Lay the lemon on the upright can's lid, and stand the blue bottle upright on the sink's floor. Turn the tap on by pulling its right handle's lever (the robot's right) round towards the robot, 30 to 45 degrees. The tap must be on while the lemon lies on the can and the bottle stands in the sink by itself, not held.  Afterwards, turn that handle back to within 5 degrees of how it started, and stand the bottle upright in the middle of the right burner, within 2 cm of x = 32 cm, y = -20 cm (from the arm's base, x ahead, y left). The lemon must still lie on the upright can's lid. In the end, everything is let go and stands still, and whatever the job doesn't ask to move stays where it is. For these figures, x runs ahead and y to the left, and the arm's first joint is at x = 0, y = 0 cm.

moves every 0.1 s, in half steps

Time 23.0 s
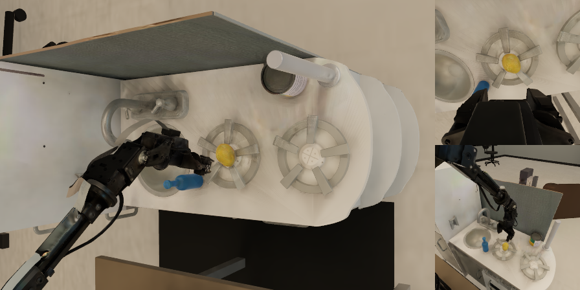C624 R385658240492599490404495526056

R489500484512494496500
R474500473524490491500
R470496461530488490500
R462492466531484491500
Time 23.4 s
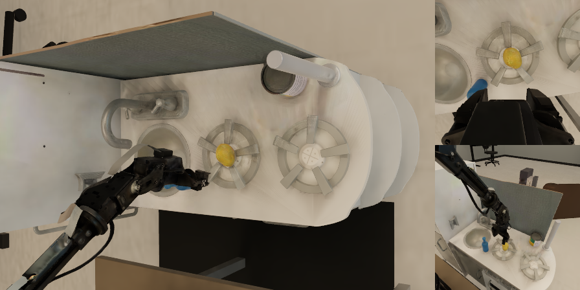C624 R382659233498600505402497520056

R463492464530484493500
R462494463532482494500
R461494460533482496500
R461494460533482499500
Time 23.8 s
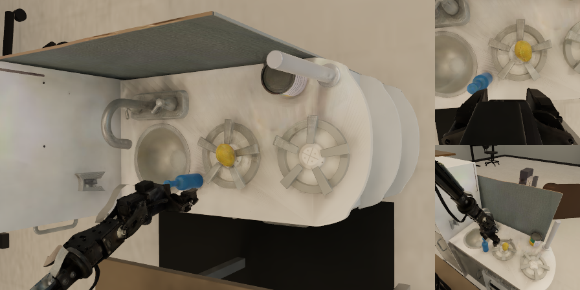C624 R377658226501597525400499509056

R463494461531482500500
R463494461529480501500
R473496479518486501500
R475498487518488501500
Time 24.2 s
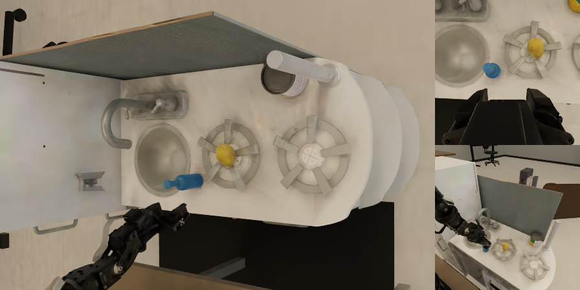C624 R371657219497590544400499496056

R473498491527486502500
R471502494529482501500
R473504507529484501500
R482508503515492502500
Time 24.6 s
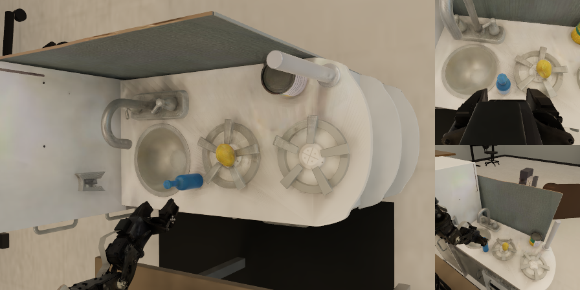C624 R367656220490577563401499486056

R489512503506496501500
R491508511509498501500
R492508514509498501500
R491506515509498501500
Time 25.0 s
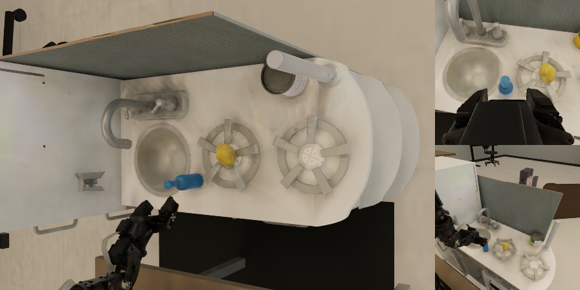C624 R365657221489573567401500484056

R491506515511498502500
R493506512508498502500
R496506507
R497504505
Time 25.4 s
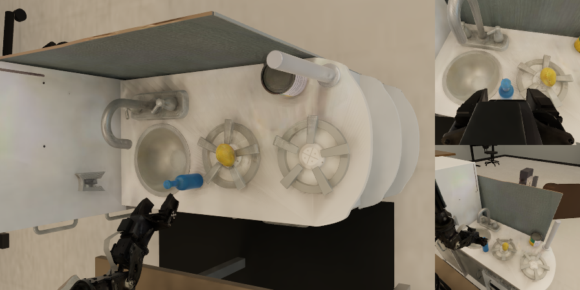C624 R365658222488571570401500483056

R497502505
R497502505
R497502505
R498502503
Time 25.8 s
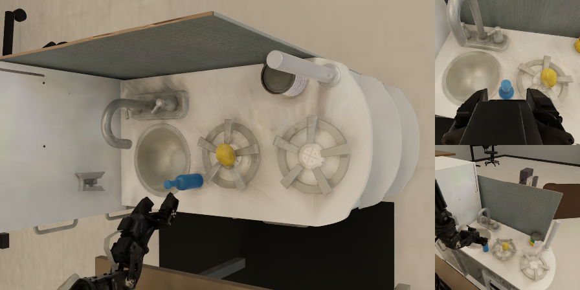C624 R365658223488570570401500483056

hold
hold
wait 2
R498520508
R497542512
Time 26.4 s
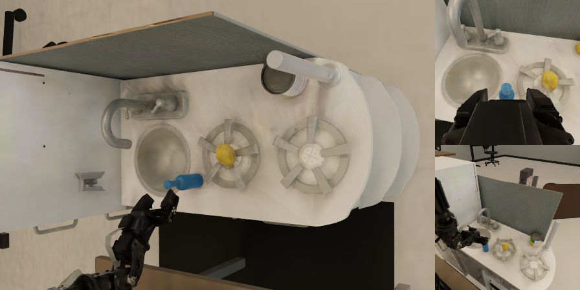C624 R365658224488569571402500483056

R498562511
R499562509
R499552506
R501542505
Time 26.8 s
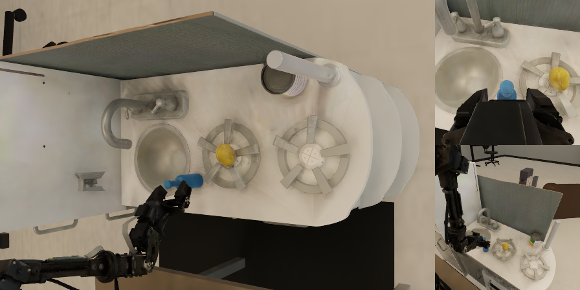C624 R364669227488570571402501482056

R501528503
R502522501
R501520503
R501518503
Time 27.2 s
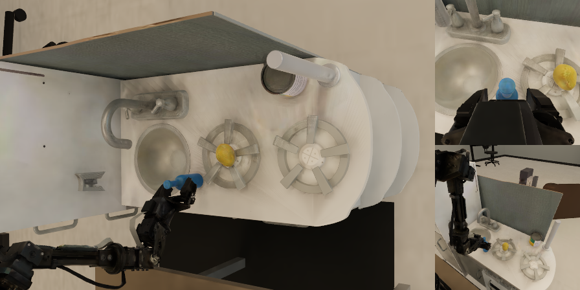C624 R363674228488570570402501482056

R501518503
R502516504
R502516504
R502514504
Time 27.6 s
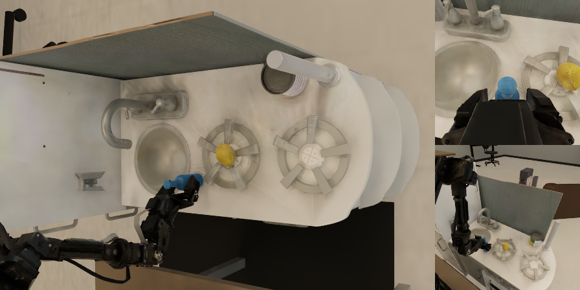C624 R363676229488570570402501482056

R502508501500502500460
R501504498500502500460
R501502498498500499460
R503502499498500499471
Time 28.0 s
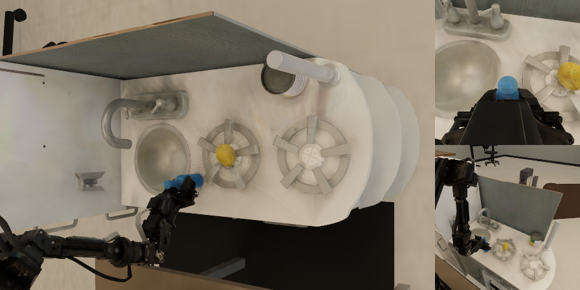C624 R363677229487570570402501482030

R501502498500500500471
R501502498500502500471
hold
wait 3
R501476494
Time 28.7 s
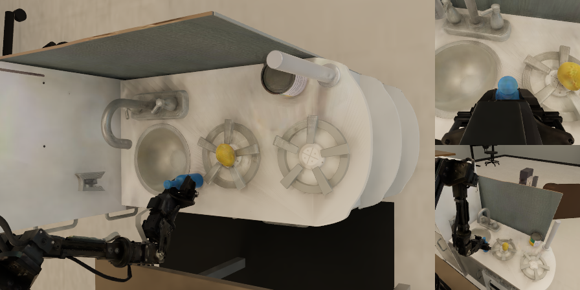C624 R363677229488570571402501482030

R502452492
R475448503500492500490
R446454519502484501490
R449466518503484502490
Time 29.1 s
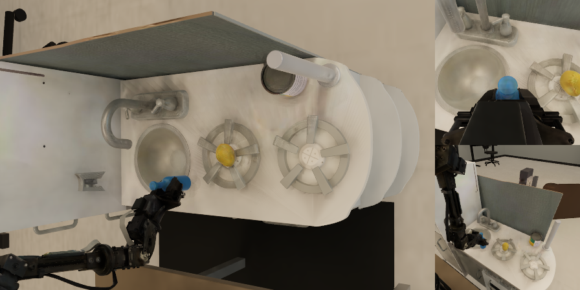C624 R359670229484571568403501477030

R445486521503486502490
R437500527502486501490
R432504527502484501490
R435522522502486501490
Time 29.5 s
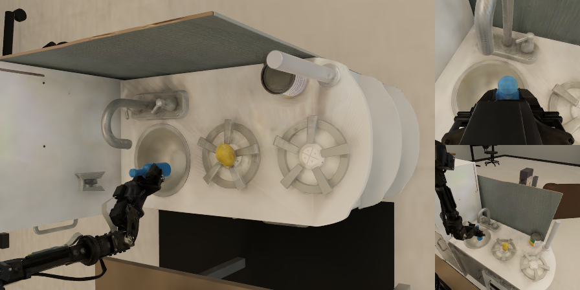C624 R347669235478569569405500470030

R442540519500490500490
R451546512497490498490
R466552505497492498490
R483556501498494499490
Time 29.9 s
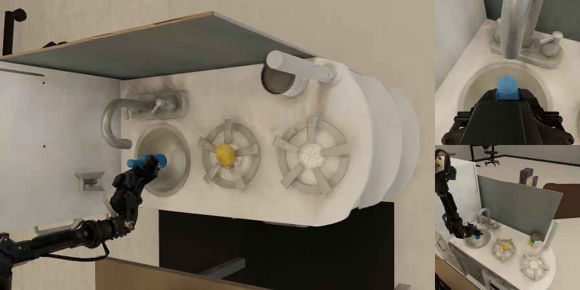C624 R339678238475570567406500465030

R492554498
R494542499
R493526500
R496522500
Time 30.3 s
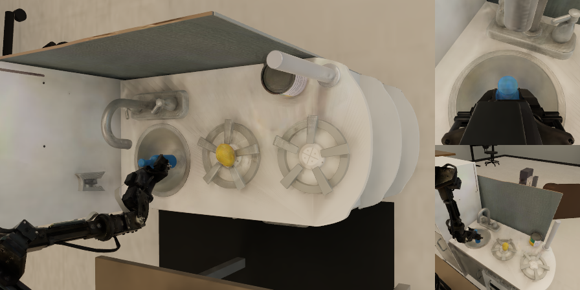C624 R338686238475571566407500464030

R497518501
R497516501
R497514501
R497514501
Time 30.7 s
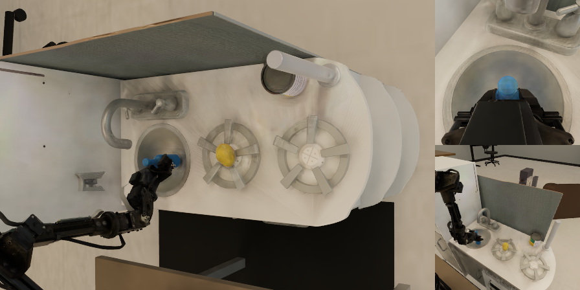C624 R338690238475571566407501464030

R497514501
R497514501
R497508501
hold
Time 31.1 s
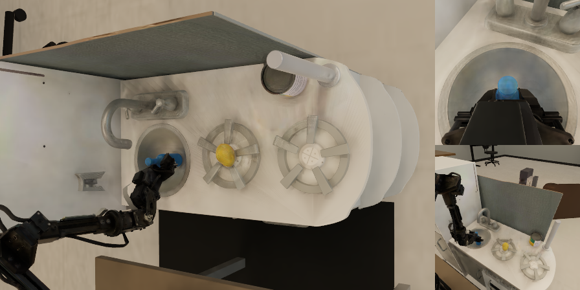C624 R338692239474570566407501464030

hold
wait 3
R500500500500498500527
R500500500500498500527
R503502499500500500522
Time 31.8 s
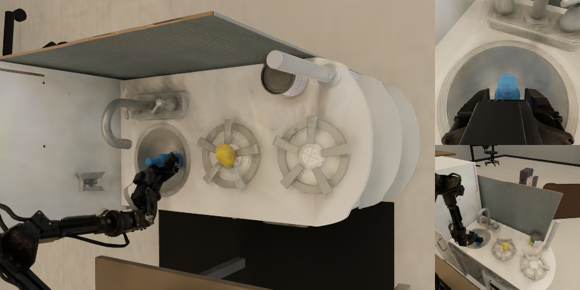C624 R338692238475571566407501464051

R502498501500500500505
hold
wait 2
R504472493
R509448485
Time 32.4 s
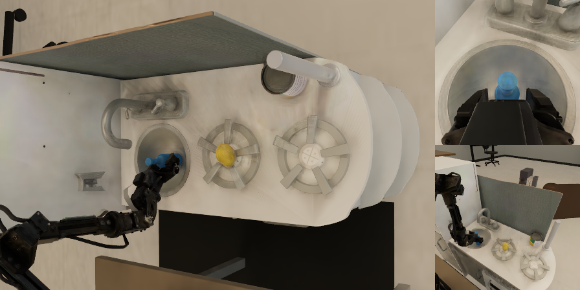C624 R339690237475571566407501464055

R513416475
R512396472
R534410486495506497500
R555436498485512491500
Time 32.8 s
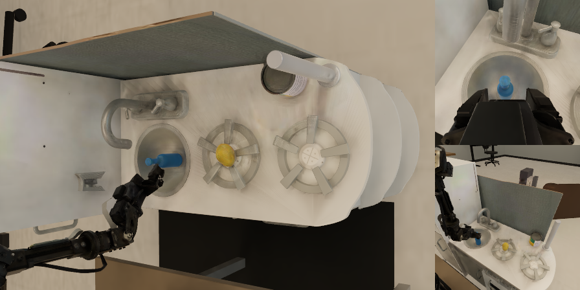C624 R343674232476574563406500465055

R572464513480518490500
R581478521477522491500
R563488515484516492500
R562488517485516493500
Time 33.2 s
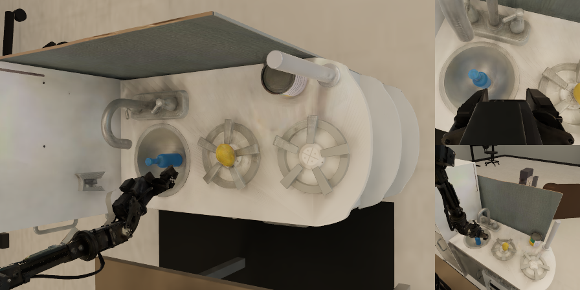C624 R355672233488584553403502475055

R571492517478518494500
R558492516486516496500
R562494517486518496500
R571498515477520495500
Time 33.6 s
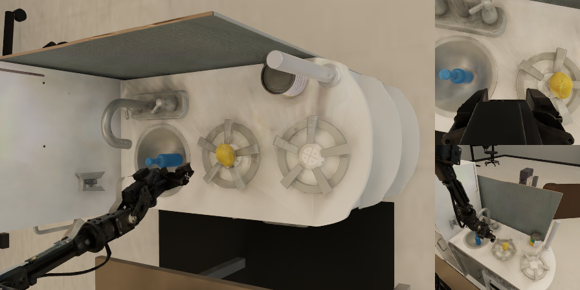C624 R364671235494590543402502483055

R557496514484516495500
R553498513486516496500
R550502509482514499500
R549500511485514498500
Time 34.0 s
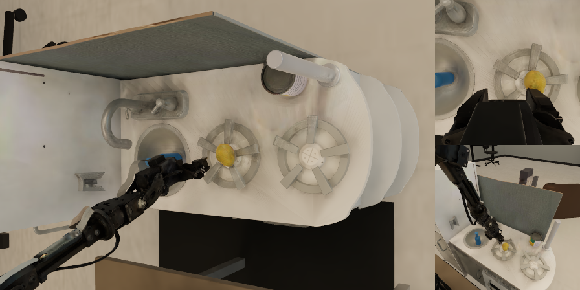C624 R375671239501595531400504492055

R541502506488512500500
R531502503488510500500
R527506502488508500500
R522506502491508499500
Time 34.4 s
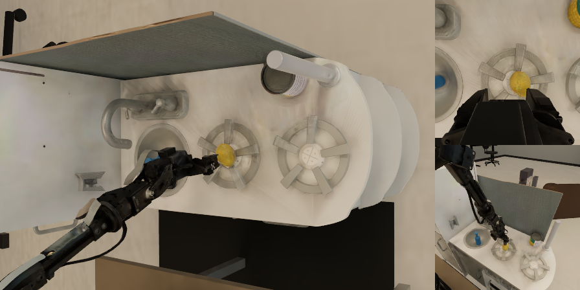C624 R381670240503597525400503497055

R522506499491506499500
R520506498491504499500
R519504500493504500500
R517504499492504502500
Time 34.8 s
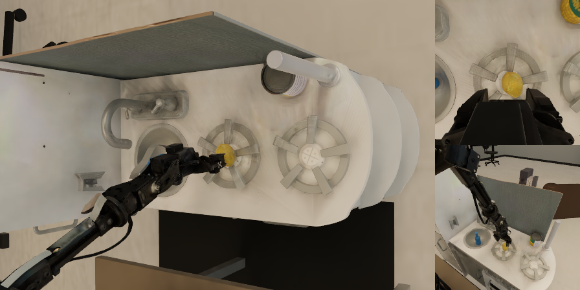C624 R384671241504598521400504500055

R514504497493504500500
R509504496
R505504496
R502502497
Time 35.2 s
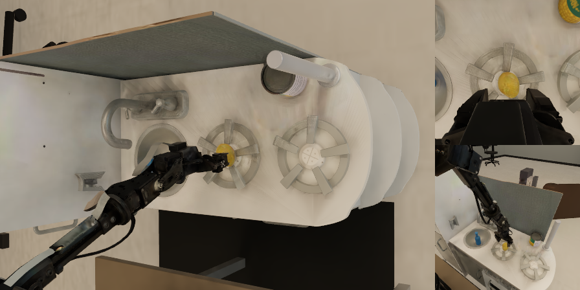C624 R385671241504598520400504501055

R502502497
R503502495
R502502497
R501502498
hold
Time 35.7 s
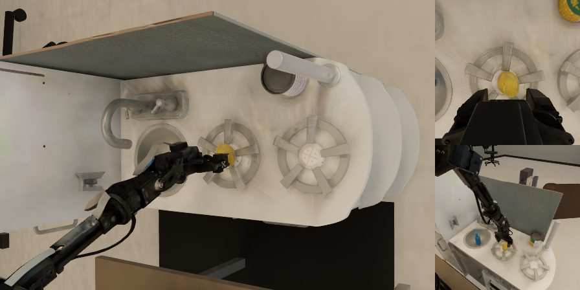C624 R385671241504598519400504501055

hold
R502516501
R502528504
R502530504
R501518503
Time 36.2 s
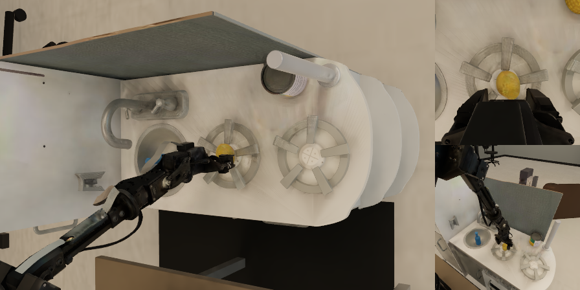C624 R385676240503599516400503501055

R501514505
R502514508
R500516507
R501516505
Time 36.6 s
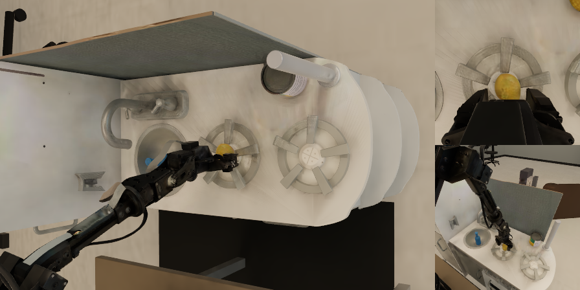C624 R386679240503599516400503502055

R500514507
R500514507
R500510507
R500504504502500501460
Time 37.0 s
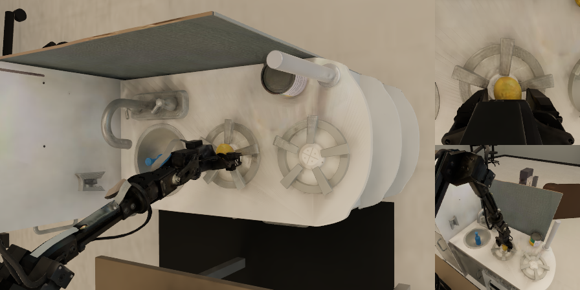C624 R386681241503599515400503502055

R500500504503500499460
R502500504503498499460
R500500504503498499469
R500500504503500499469
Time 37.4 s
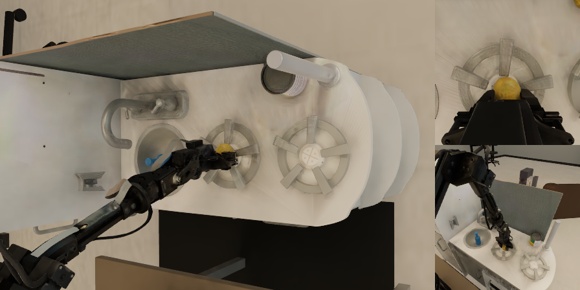C624 R386681241504599516400503501032

R498498503502500501470
hold
hold
hold
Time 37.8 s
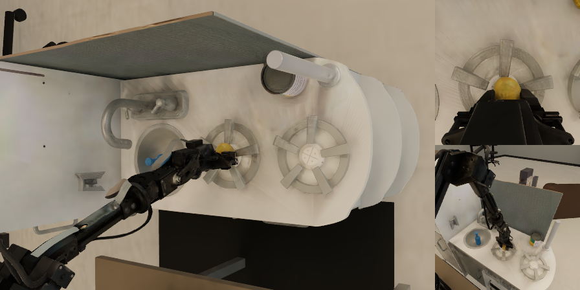C624 R386681241504599516400503502032

hold
R510476511505502499490
R518450520510504499490
R534428537515510498490
R546412551520512498490
R552434557518512497490
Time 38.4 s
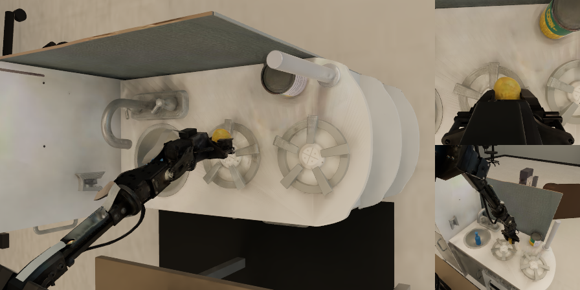C624 R392669250506596527400504507031

R555460556516514496490
R553478548511514497490
R553490548508512498490
R553500548508510498490
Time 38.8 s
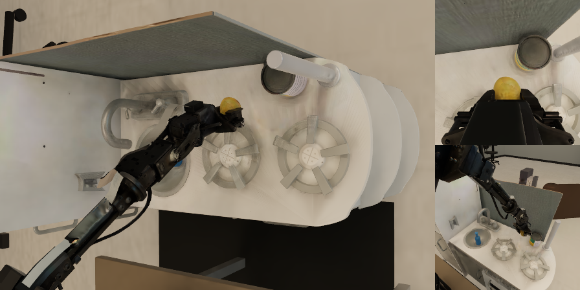C624 R401663261510592538401505514031

R551508547508510498490
R552510545507510497490
R548510541505508499490
R540512531505508499490
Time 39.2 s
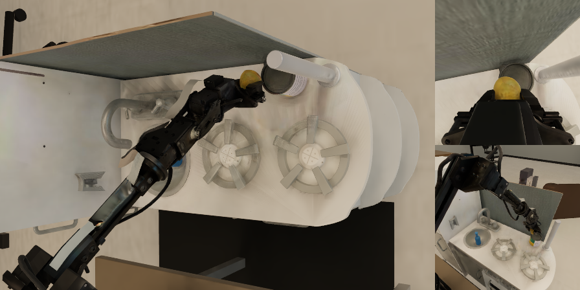C624 R411663273515588544402506521031

R530510523503506499490
R520508514
R510514506500502500490
R507522500
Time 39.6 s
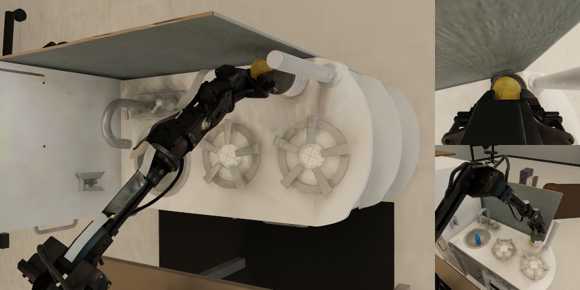C624 R415665276516588545403506523031

R504526500
R505520503
R506518501
R504516500
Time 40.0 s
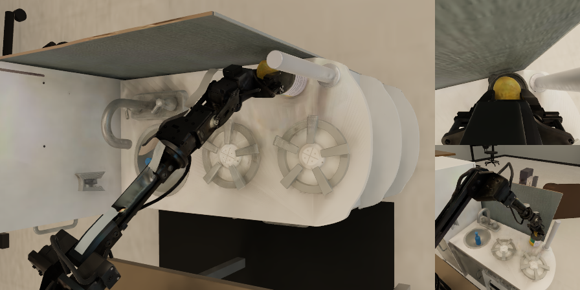C624 R415669276516588544403506523031

R506516501
R503514502
R502508501
hold
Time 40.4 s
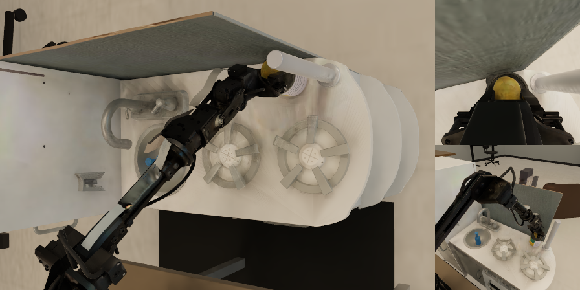C624 R416671277516588544403506523031

hold
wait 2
R501500498500502500526
R501500498500502500526
R500500500500500500521
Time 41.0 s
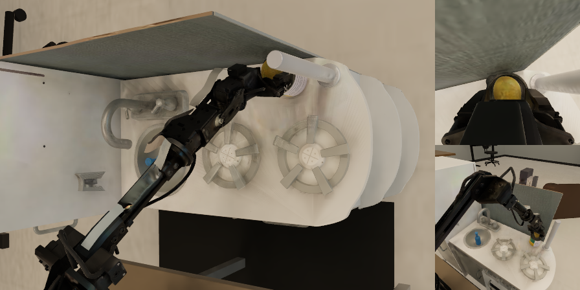C624 R416671277516588544403506523053

R500500500500500500505
hold
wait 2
R494474487
R485448475
